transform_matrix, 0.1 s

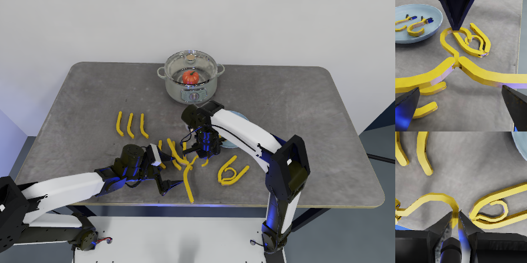R 253 -86 115, -2 -2 -100, 37 -93 2, 5. L 208 21 102, 29 -81 -51, -94 -35 2, 88. Camera -151 -42 852, 57 -1 -82, 0 -100 2
right matrix: 0.929 0.369 -0.016 0.253 0.369 -0.929 -0.024 -0.086 -0.023 0.016 -1.000 0.115; gripper: 0.005
left matrix: 0.193 -0.938 0.287 0.208 -0.475 -0.346 -0.809 0.021 0.859 0.020 -0.512 0.102; gripper: 0.088

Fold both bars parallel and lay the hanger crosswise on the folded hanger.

right matrix: 0.932 0.361 -0.013 0.253 0.361 -0.932 -0.020 -0.086 -0.019 0.014 -1.000 0.115; gripper: 0.000
left matrix: 0.189 -0.932 0.310 0.222 -0.465 -0.363 -0.807 -0.005 0.865 0.009 -0.502 0.104
